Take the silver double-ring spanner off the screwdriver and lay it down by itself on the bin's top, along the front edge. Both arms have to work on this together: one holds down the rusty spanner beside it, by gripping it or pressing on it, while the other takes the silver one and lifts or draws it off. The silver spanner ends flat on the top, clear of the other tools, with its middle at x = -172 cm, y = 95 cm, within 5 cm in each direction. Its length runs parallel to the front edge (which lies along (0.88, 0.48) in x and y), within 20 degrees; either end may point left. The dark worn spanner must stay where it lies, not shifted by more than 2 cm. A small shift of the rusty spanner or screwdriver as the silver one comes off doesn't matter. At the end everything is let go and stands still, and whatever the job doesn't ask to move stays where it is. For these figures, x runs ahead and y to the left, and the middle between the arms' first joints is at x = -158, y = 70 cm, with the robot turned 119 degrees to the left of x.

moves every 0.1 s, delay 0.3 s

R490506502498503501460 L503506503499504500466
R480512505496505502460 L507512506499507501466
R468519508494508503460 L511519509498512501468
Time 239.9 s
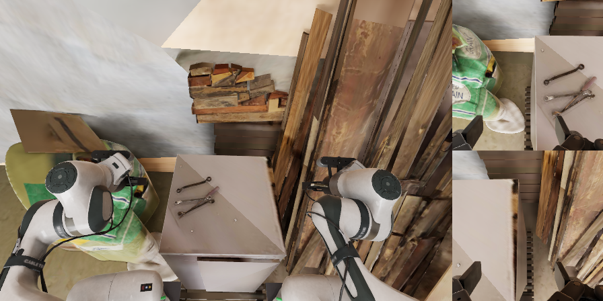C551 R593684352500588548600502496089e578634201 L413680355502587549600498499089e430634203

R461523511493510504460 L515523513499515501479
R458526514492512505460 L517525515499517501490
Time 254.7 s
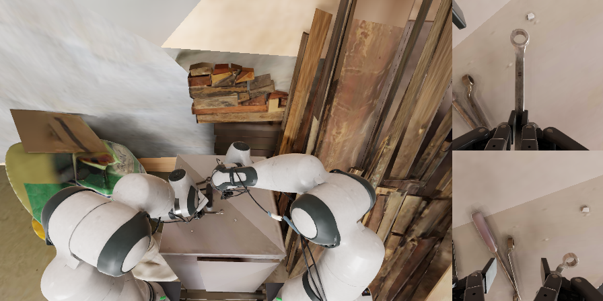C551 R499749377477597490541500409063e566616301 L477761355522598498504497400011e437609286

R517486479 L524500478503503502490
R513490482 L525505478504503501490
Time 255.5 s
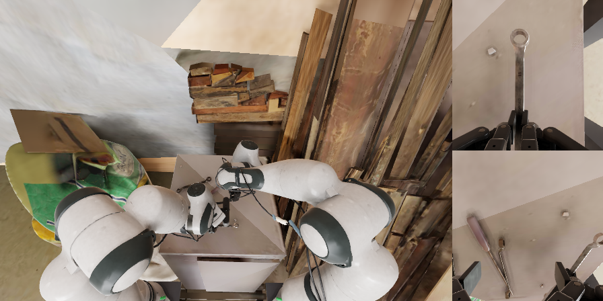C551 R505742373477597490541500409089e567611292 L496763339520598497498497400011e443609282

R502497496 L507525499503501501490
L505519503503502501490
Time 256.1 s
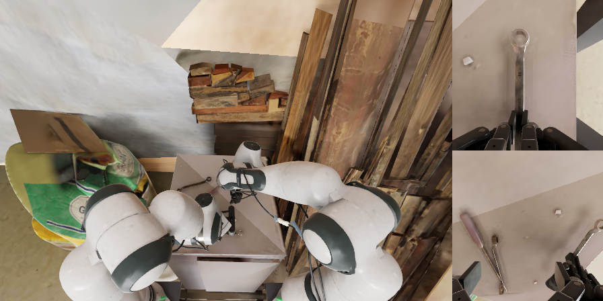C551 R507741370477597489542500409089e568610289 L500771334519598497500497400011e451612285

R499502502 L497513506503501500490
R499502502 L497513506503502501490
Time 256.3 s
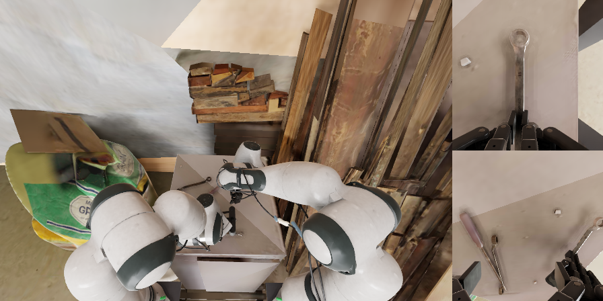C551 R507741370477597489542500409089e568610289 L500772334519598497499497400011e453613286

R499502502 L496512507503502501490
R499502502 L496509507503502501490
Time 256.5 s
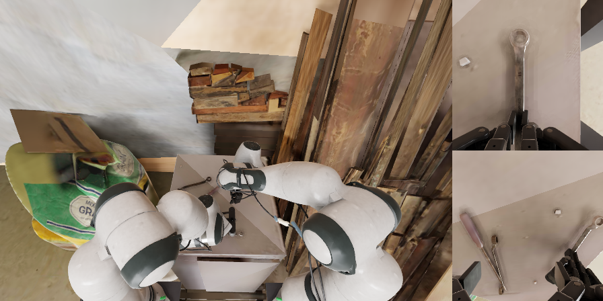C551 R507741370477597489542500409089e568610289 L500774334519598497500497400011e454614287

R499501502 L496507506503501501490
R499501502 L497505506503501500490
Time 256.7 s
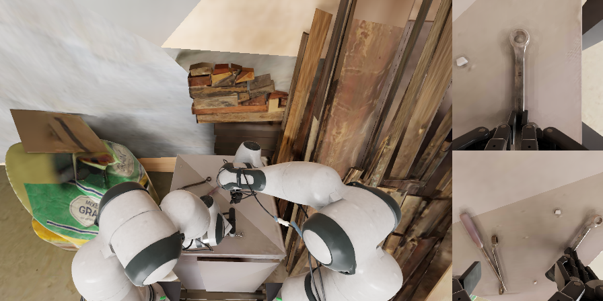C551 R507741370477597489542500409089e568610289 L500775334519598497500497400011e456615288

R499501502 L497504505503501500490
R499500502 L496503505503501500490
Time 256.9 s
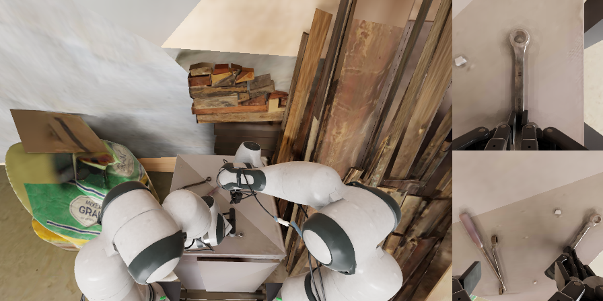C551 R507741369477597488542499409089e568610289 L500776335519598497499497400011e457616288

R499500502 L495503505503502501490
R499499503 L496503504
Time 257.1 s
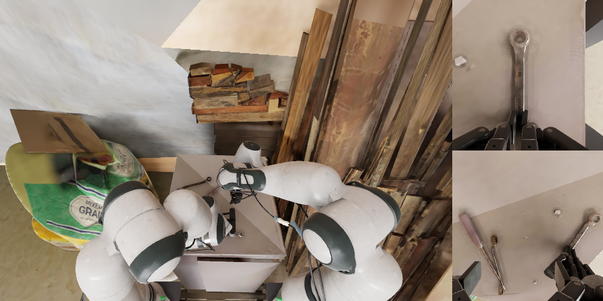C551 R507741369477596488542499409089e568610289 L501776335519598497499497400011e457616289

R499499502 L497502502
hold
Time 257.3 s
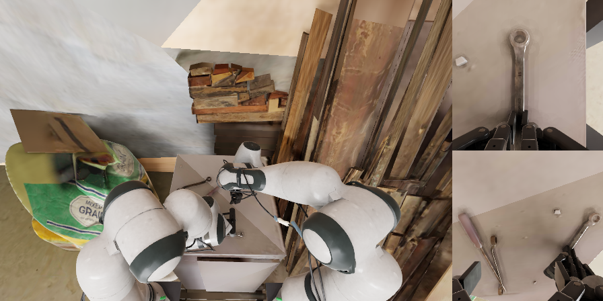C551 R507741369477596488542499409089e568610289 L500776335519598498499498400011e457616289

hold
hold
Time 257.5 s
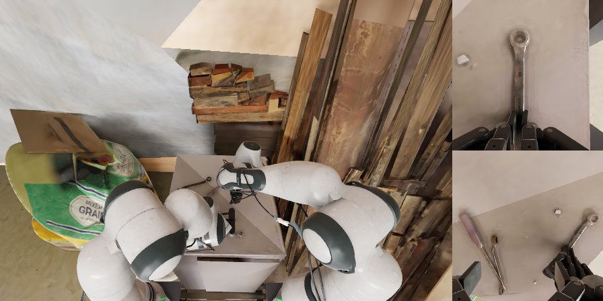C551 R506741370476596488542499409089e568610289 L500777336518598499498499400011e457616289

L499500499500499500529
L499500499500499500529
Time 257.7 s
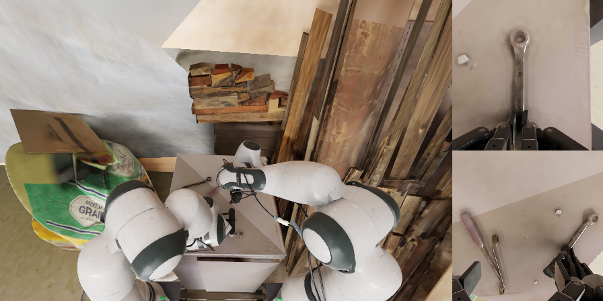C551 R506741370476596488542499409089e568610289 L500777336518598499498500400011e457616290

L499499499500500500529
L499498499500500500519
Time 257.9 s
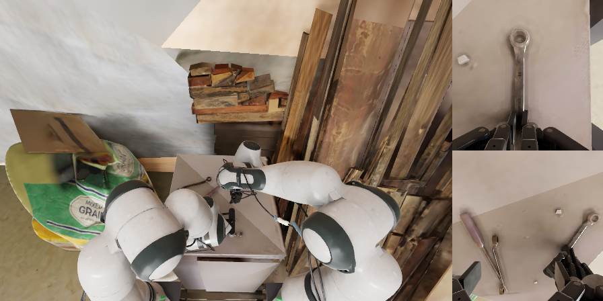C551 R506741370476596488542499409089e568610289 L500777336518598500498500400011e457616290

L499488499500500500524
L499477500500500500515
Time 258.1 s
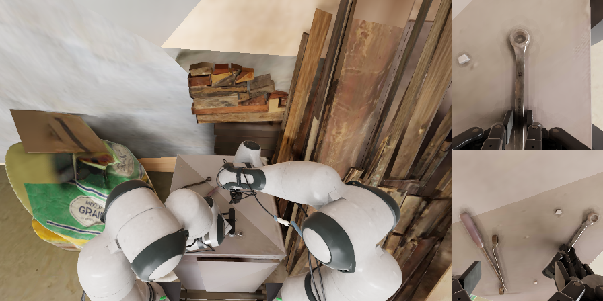C551 R506741370476596488542499409089e568610289 L500777336518598500498500400032e457616290

L495456502500500500540
L491437500499499499537
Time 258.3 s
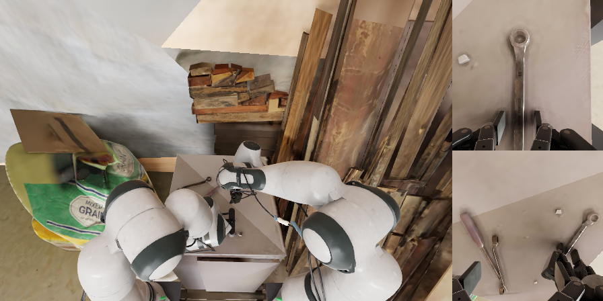C551 R506741370476596488542499409089e568610289 L500777336518598500498500400041e457616290

L484426498497498498534
L477421497496498498527
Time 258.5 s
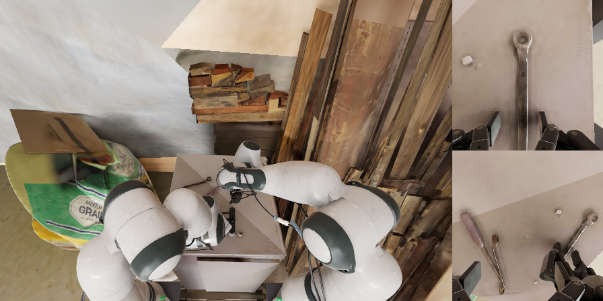C551 R506741370476596488542499409089e568610289 L500775338518598501497502400054e456615289

L474432496496498498517
L473445496497497498507
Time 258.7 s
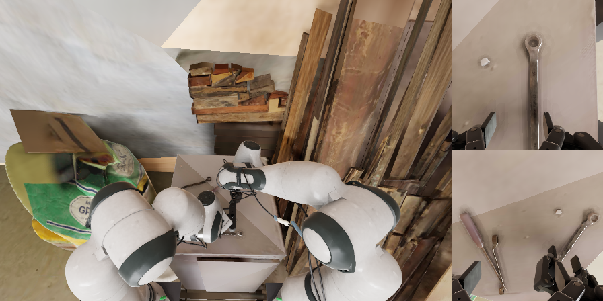C551 R507741370476596488542500409089e568610289 L499766342517599502496503400072e447611284

L479466492497497499500
L485483488497498500500
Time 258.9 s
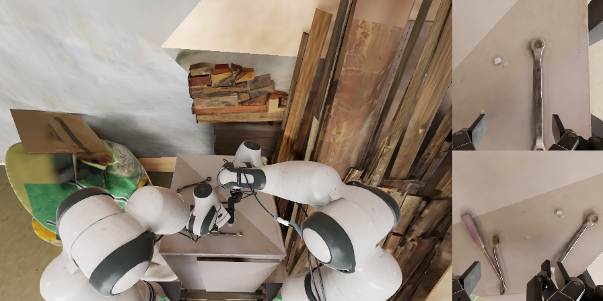C551 R507741370476596488542500409089e568610289 L496755344518598502496502400090e437608279

L491493487497499501500
L494498487497499502500
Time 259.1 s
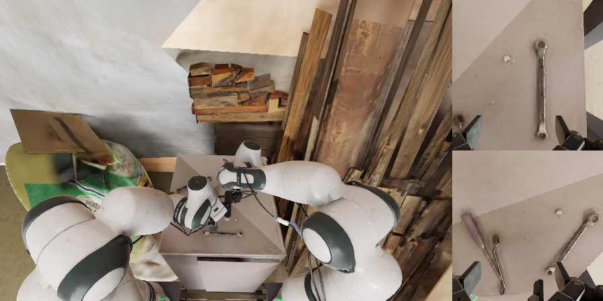C551 R507741370476596488542500409089e568610289 L494749346519598502497502400089e430606276

L494499489497499502500
L495498490497498502500
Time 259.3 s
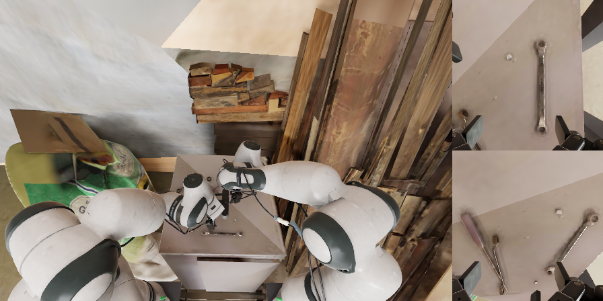C551 R506741370476596488542500409089e568610289 L493747345521598502497502400089e427606274

L496497492
L497497494
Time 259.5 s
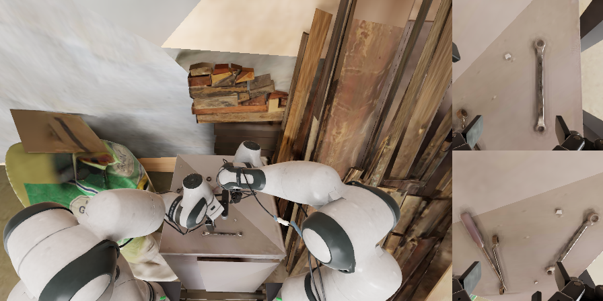C551 R506741370476596488543500409089e568610289 L492747344520598501497502400089e426606273

L499498496
L500499498
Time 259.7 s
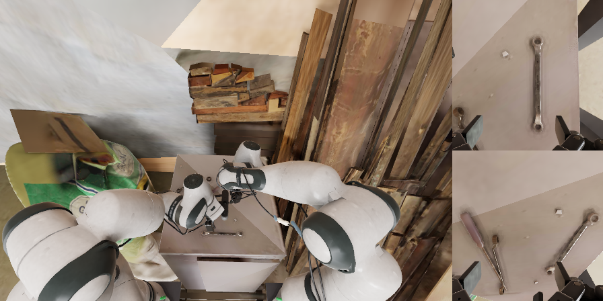C551 R506741370476596488543500409089e568610289 L492747344519598500498501400089e426606273

hold
L502501500
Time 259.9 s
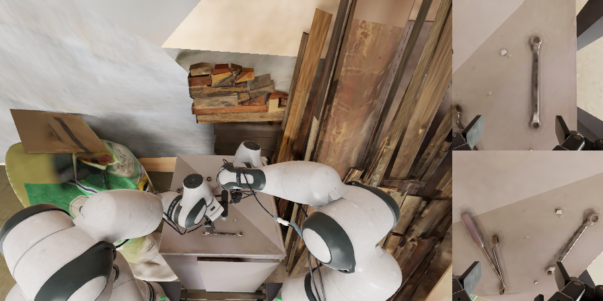C551 R506741370476596488543500409089e568610289 L491747343518598500498500400089e425606272

L502501500
hold
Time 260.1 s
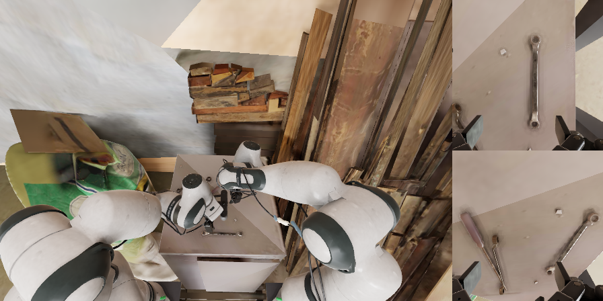C551 R506741370476596488543500409089e568610289 L491746343519598499499500400089e424606272

hold
hold
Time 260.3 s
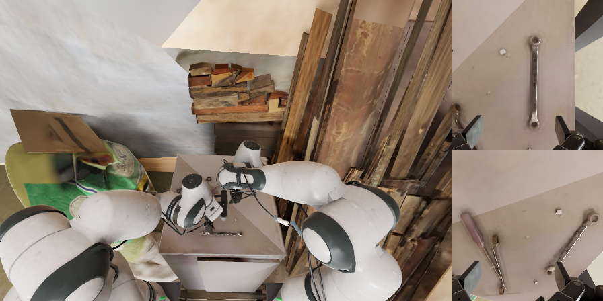C551 R506741370476596488543500409089e568610289 L491746342519598499499500400089e424606272

hold
hold
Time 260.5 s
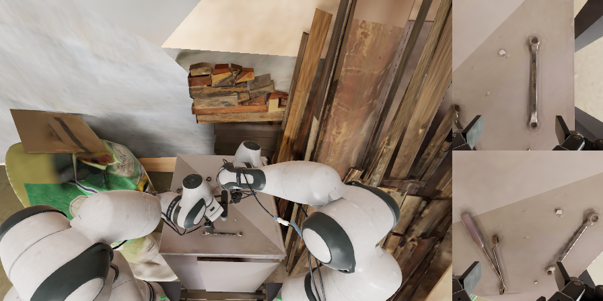C551 R506741370476596488542499409089e568610289 L491746342519598499499500400089e424606272

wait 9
L501500502
L501500502
hold
hold
hold
hold
hold
